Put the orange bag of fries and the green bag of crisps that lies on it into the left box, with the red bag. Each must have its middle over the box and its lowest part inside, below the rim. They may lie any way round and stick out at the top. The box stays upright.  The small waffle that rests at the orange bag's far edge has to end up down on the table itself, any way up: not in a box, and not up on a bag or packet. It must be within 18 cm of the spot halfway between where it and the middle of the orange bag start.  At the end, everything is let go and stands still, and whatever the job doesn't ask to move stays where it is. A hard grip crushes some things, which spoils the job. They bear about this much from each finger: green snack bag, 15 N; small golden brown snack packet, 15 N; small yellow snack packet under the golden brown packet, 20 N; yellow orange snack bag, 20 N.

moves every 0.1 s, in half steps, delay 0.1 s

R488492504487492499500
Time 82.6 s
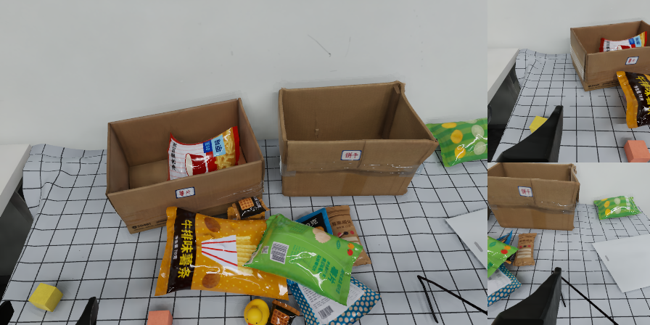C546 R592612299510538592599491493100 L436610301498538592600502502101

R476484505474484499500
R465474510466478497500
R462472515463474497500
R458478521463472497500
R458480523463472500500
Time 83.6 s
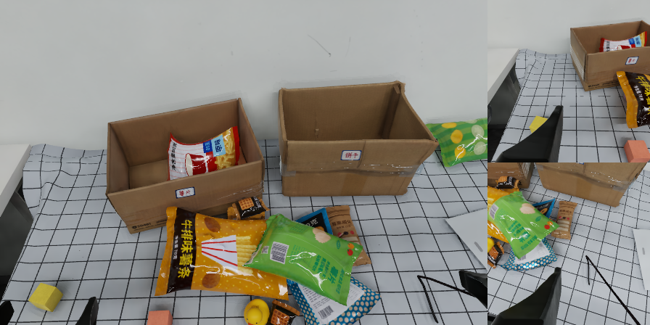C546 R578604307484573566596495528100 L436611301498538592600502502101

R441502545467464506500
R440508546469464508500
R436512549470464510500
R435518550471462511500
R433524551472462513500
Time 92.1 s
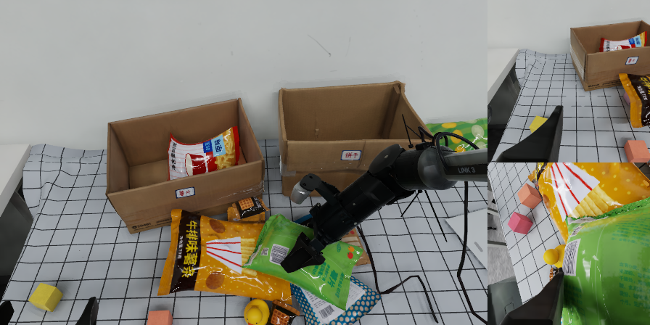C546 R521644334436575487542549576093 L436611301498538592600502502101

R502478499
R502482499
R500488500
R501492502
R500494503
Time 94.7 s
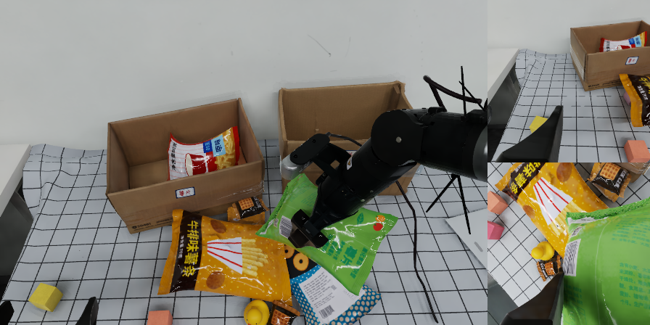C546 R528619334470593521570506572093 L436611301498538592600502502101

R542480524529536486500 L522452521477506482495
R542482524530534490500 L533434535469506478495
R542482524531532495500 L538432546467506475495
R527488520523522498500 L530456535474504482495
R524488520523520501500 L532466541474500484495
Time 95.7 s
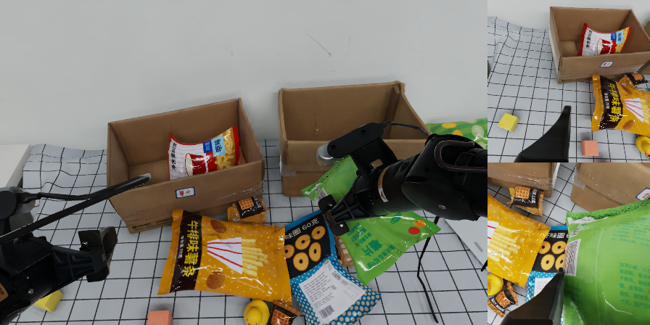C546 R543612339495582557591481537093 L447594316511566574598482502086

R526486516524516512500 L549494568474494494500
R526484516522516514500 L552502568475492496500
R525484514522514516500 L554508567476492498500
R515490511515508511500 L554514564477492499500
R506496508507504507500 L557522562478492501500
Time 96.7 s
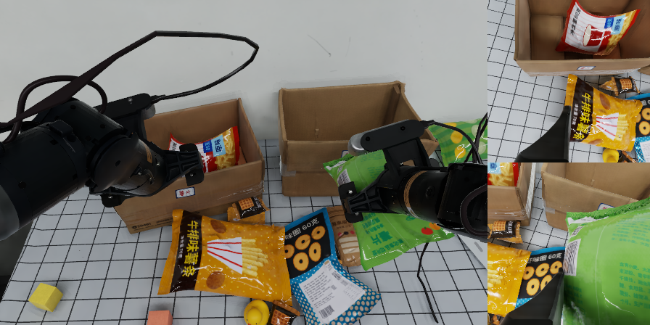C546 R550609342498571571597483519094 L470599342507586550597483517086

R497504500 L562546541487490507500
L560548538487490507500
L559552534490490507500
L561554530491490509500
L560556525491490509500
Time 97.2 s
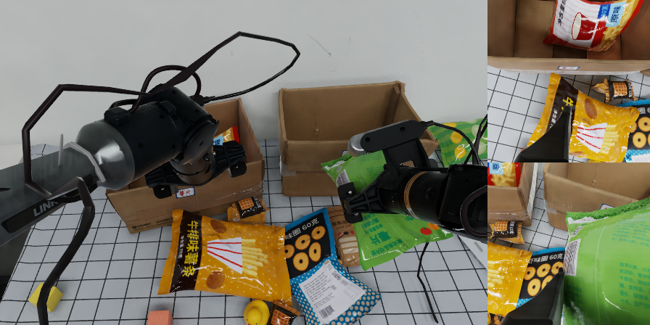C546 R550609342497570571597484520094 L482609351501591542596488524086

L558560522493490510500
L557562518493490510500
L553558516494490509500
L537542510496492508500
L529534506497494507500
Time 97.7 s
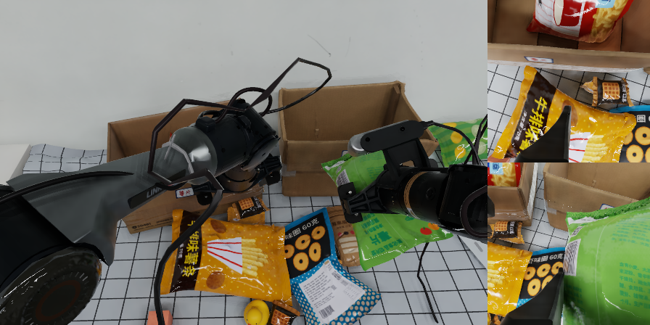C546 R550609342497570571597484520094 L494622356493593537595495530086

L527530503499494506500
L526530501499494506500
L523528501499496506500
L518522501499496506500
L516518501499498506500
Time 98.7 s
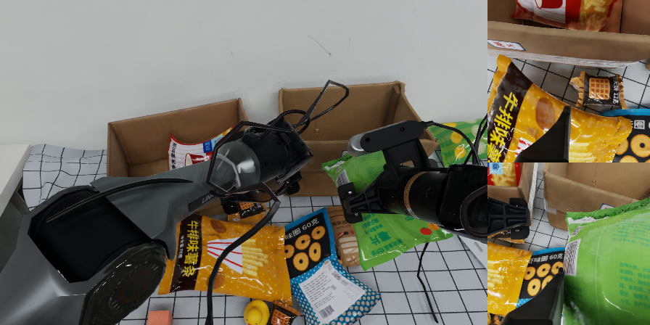C546 R550609342497570571597484520094 L502631357488593535594499534086

L506506498
L503502498
hold
hold
hold
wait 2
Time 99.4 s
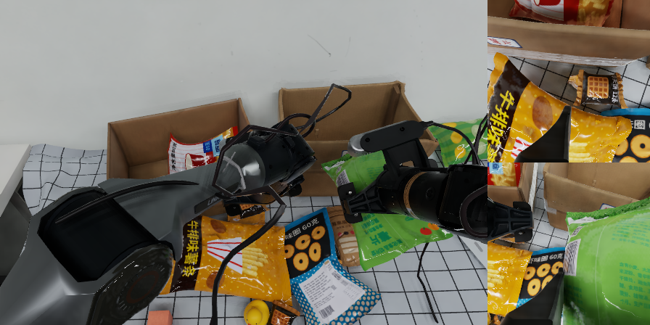C546 R550609342497570571597484520094 L503632357487593535594500534086

hold
hold
hold
L491520509
L485538516500506500500
L485536516
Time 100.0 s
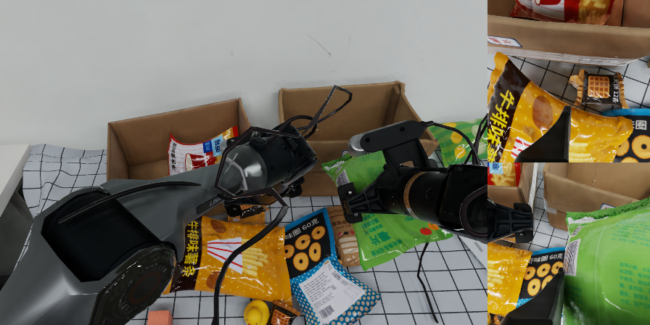C546 R550609342497570571597484520094 L502633357486593535594501534086

L486540518
L487540519
L489538518
L491536514
L489528513
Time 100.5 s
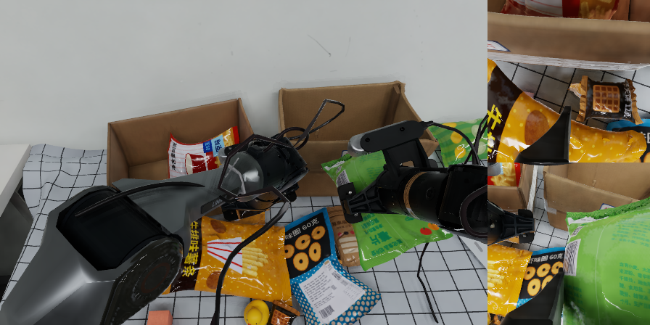C546 R550609342497570571597484520094 L501640360487593535594501533086

L491524511
L491518509
L491518509
L491518509
L491520511
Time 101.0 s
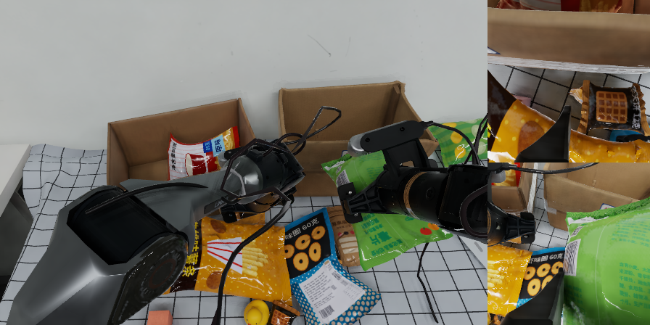C546 R550609342497570571597484520094 L500644361487593535595501532086

L490518510
L493512507500500500495
L495506506500500500495
L495504506499500498495
L495502506500500497495
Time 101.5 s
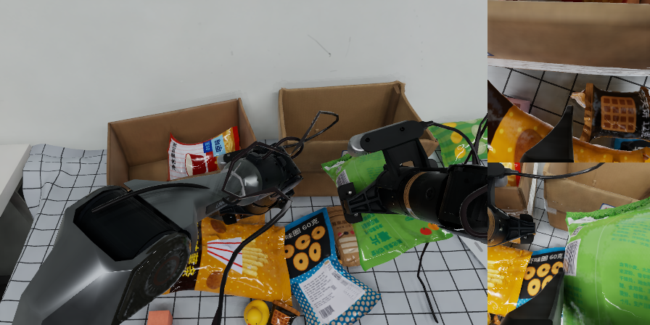C546 R550609342497570571597484520094 L500646362486593534595502532081

L496500505500500497495
L498500504500500497495
L498500501500500500495
L499502498500500500495
L500500497500500500495
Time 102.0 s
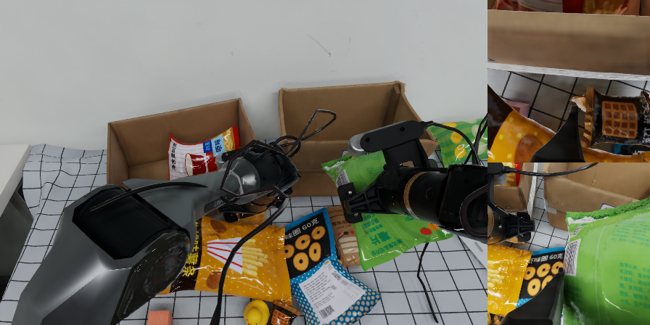C546 R550609342497570571597484520094 L499647363487593535594501533072

L500500497500500500495
L499500498500500500495
L499500498500500500495
L500500500500500500495
L500498500500500500495
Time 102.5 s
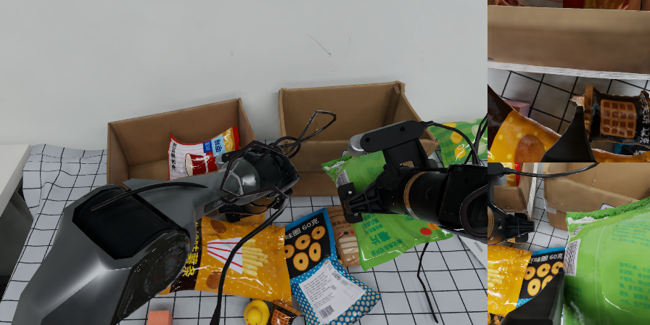C546 R550609342497570571597484520094 L499647363487593535595501533064

L500498500500500500495
L500498500500500500495
L500498500500500500507
hold
hold
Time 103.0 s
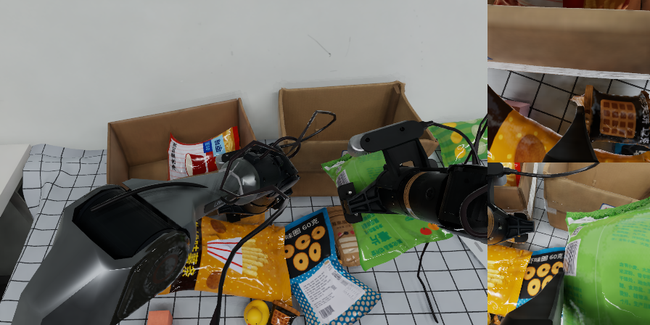C546 R550609342497570571597484520094 L499647363487593535595501533063

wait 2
L499476496503500498500
L500452493505500496500
L491418474509506491500
L485394459512510486500
L480420438507512490500
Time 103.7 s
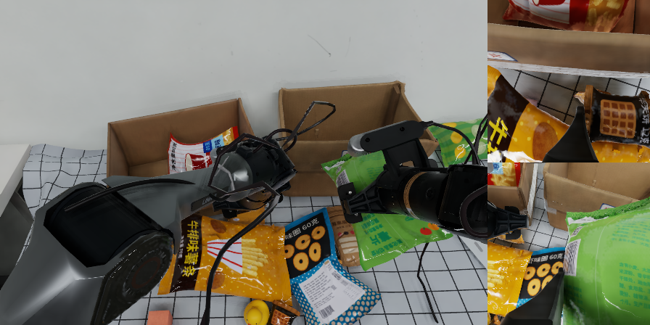C546 R550609342497570571597484520094 L497638360489592537595498532063

L481452430504514492500
L481480420498516497500
L491494440499514498500
L491496443499514498500
L487496435498514497500
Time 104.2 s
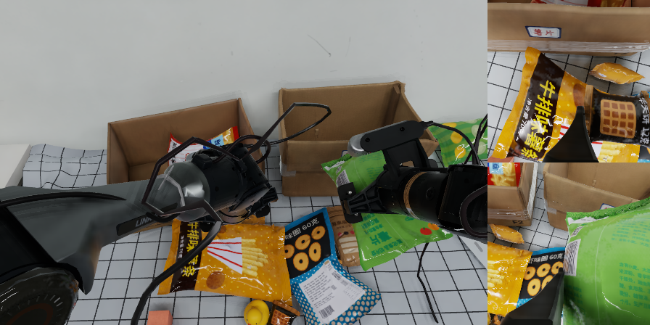C546 R550609342497570571597484520094 L491629346495592539597494525063

L482498421498516497500
L491498443500514497500
L491498443499514496500
L487498435499516496500
L481498422499518496500
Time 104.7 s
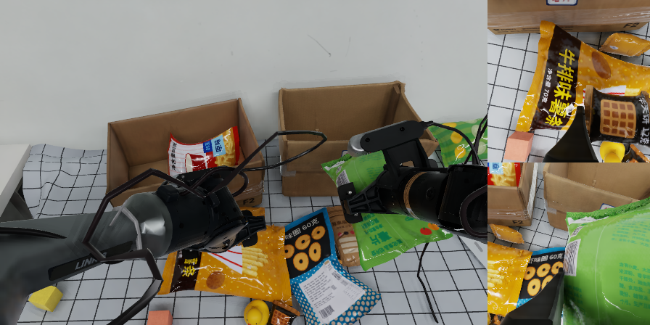C546 R550609342497570571597484520094 L487629333500593537598494517063

L489500441499514496500
L491510443498514497500
L489522437496516498500
L486530429494518499500
L490550445490514503500
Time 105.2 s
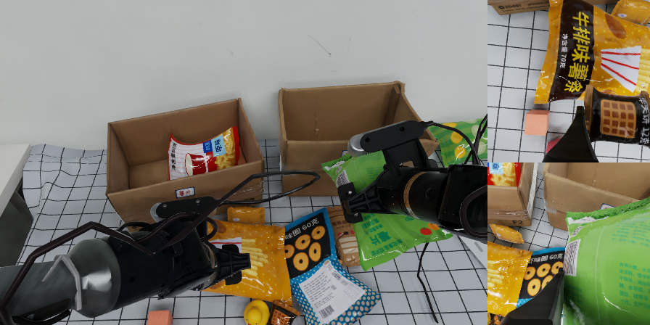C546 R550609342497570571597484520094 L481631319504593535599493507063

L497568465486512508500
L503568480486508508500
L503578488484506509500
L503578490486506508500
L501574494489504508500
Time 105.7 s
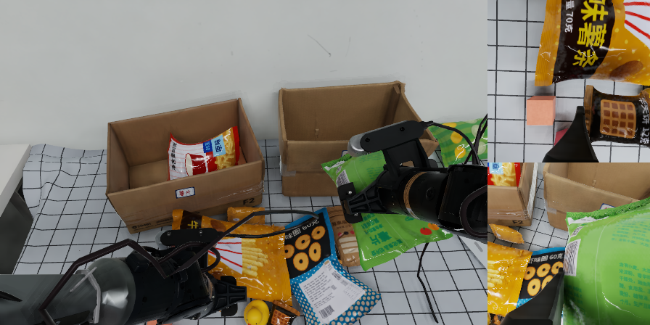C546 R550609342497570571597484520094 L480643313502596527600497502063

L500550497494502505500
L499542498
L499540498
L499540498
L498536497
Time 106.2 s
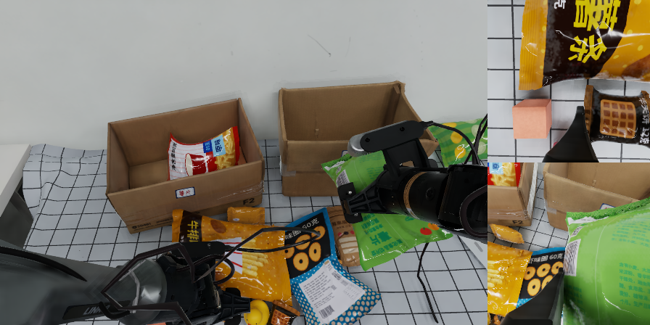C546 R550609342497570571597484520094 L481652313500597524600500500063

L498528497
L498526497
L496526498
L496528495
L496528495
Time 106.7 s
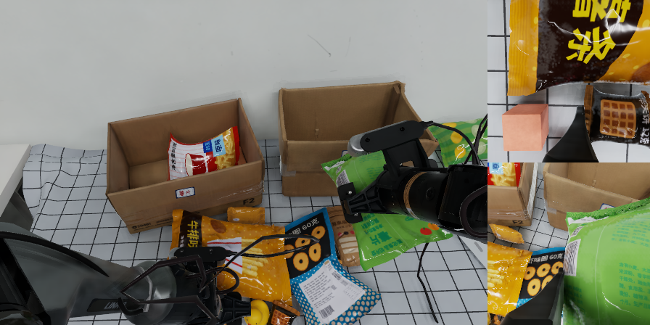C546 R550609342497570571597484520094 L481656314501597524600499500063

L496524495
L496518495497500502514
L495512494497500502513
L494510495497500502507
L494510495
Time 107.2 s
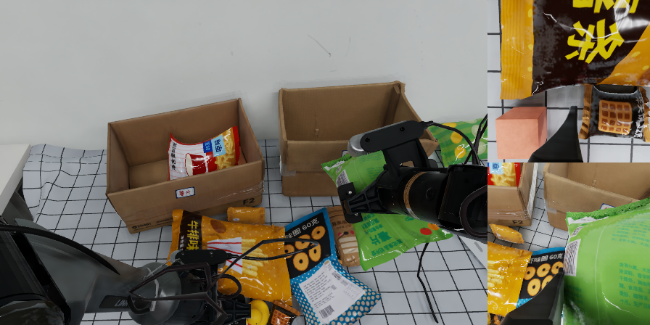C546 R550609342497570571597484520094 L481658314500597524600499500075

L495510494
L496508495
L498506497
L499504498
hold
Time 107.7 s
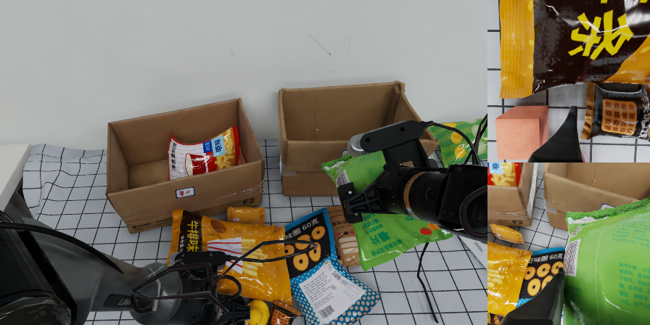C546 R550609342497570571597484520094 L480659313500597523600500500075

hold
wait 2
L500470497507502493500
L500438497513502488500
L497406500513506488500
L494390505510510490500
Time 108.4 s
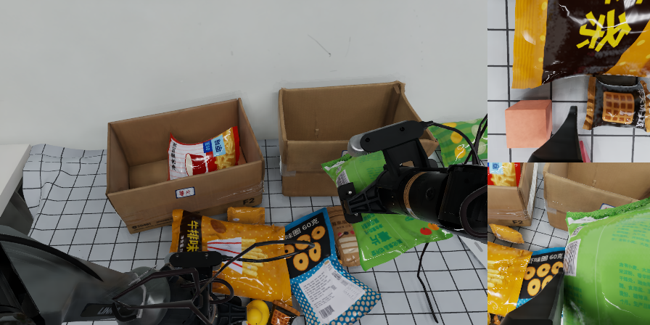C546 R550609342497570571597484520094 L480654312503597526600497499075

L478382504497508490508
L464378501485504486508
L455394510478498476507
L452414515475496469500
L451442521479492464500
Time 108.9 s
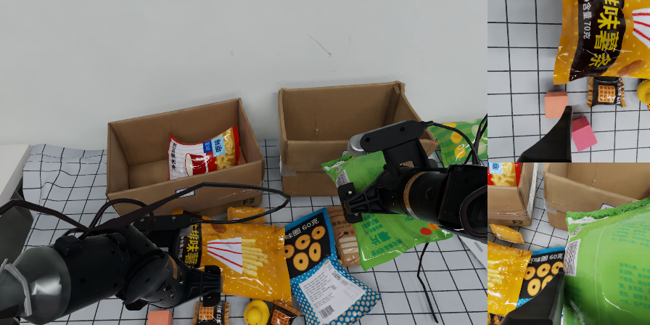C546 R550609342497570571597484520094 L472633314513597519599487500084

L454458526482490461500
L458472528487488458500
L462478530489488458500
L466488527494488457500
L468490528498488457500
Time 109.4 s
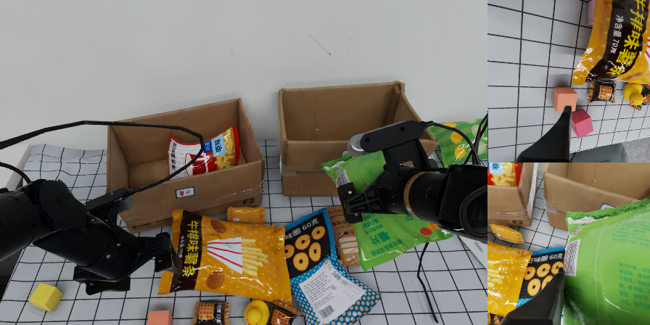C546 R550609342497570571597484520094 L461628319537592510591462514085

L471492528503488456500
L474494529506488456500
L478498531508488457500
L482502530510488456500
L492510530512490455500
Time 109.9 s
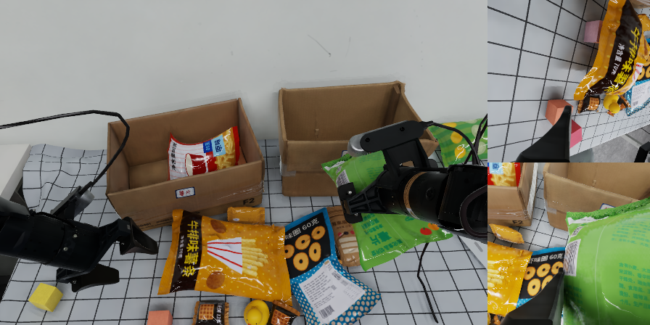C546 R550609342497570571597484520094 L453629324560578517574437523085

L501514532513492453500
L512518531516494454500
L520518530517494455500
L518508521515496469500
L517504520510500480500
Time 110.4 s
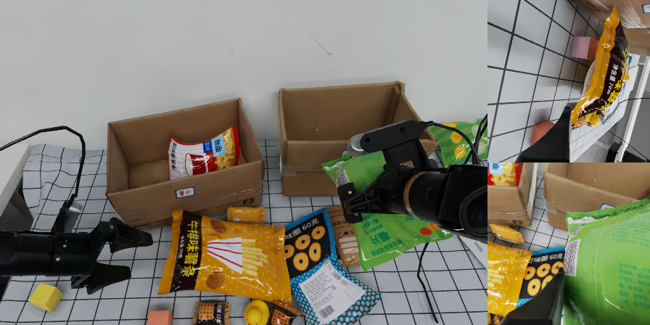C546 R550609342497570571597484520093 L453635330578556527552417522085

L517504517508504487500
L517506517506504488500
L514502519507504490500
L514498519507506490500
L516498518509506491500
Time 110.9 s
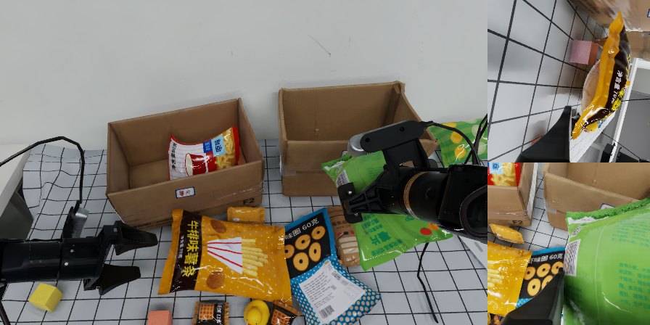C546 R550609342497570571597484520093 L455638332582550528545413521085

L516498518507506493500
L516498518507504493500
L513494515507504493500
L511490512505504494500
L510486510506504495500
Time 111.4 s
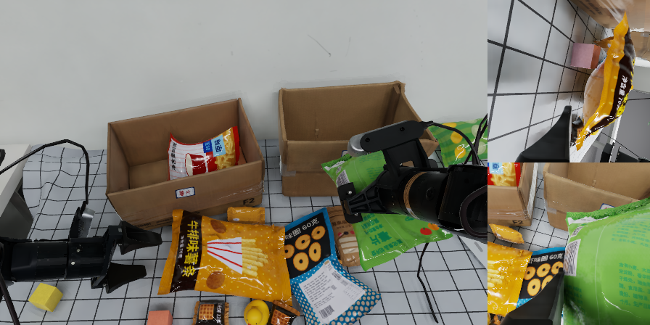C546 R550609342497570571597484520093 L456641334584547527543412520085

L510486510506502495500
L509486509505502496500
L509486509505502496500
L505488506505502496500
L504492505
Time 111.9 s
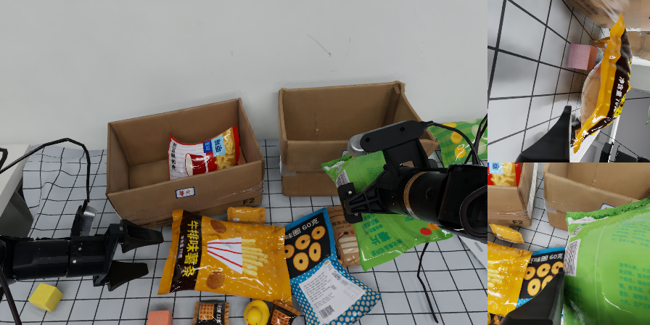C546 R550609342497570571597484520093 L457640334585546527542411518085

L502494503
hold
hold
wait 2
L514504505
L528508512
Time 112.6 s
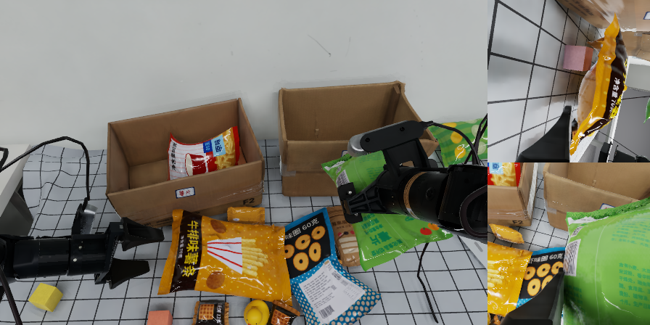C546 R550609342497570571597484520093 L458639335585545527542411517085

L535510514
L532514514
L529516513
L529518513
L529516513
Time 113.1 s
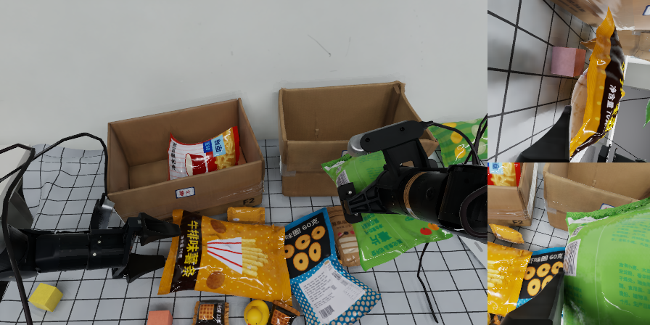C546 R550609342497570571597484520093 L465639338586544527541410516085

L529516513
L513504508497498502495
L500492503497498502495
L494478499497498502492
L496466495498500504492
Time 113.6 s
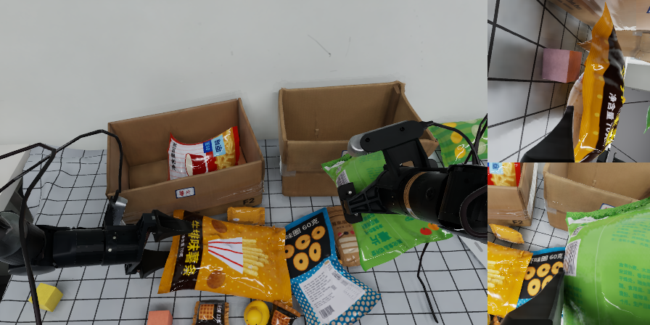C546 R550609342497570571597484520093 L470639340586544527540410517080

L499464491498500504492
L500470490498500504492
L502478489497500502492
L505486486497500502492
L508488484497500502492
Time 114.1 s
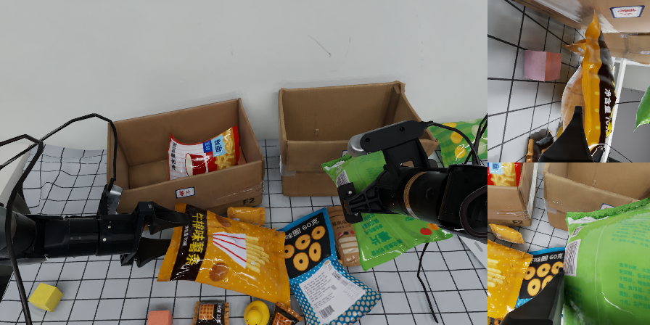C546 R550609342497570571597484520093 L470632340585544528541410516065

L509486486497502502492
L511488487494500502492
L509488489494500502492
L505494489497500502492
L502500489497500502492
